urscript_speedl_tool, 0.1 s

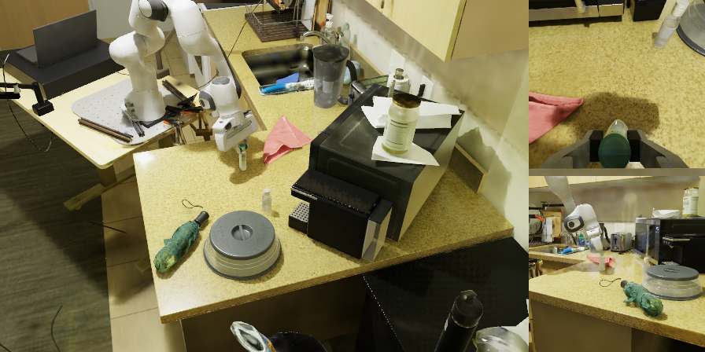R -85 1138 1555, 27 94 -21, -64 1 -77, 23. Camera 1240, 0 64 77, 100 0 0

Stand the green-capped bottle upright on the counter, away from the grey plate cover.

speedl(in_tool([0.000, 0.000, 0.000, 0.00, 0.00, 0.00]), a=5)
rq_move(188)
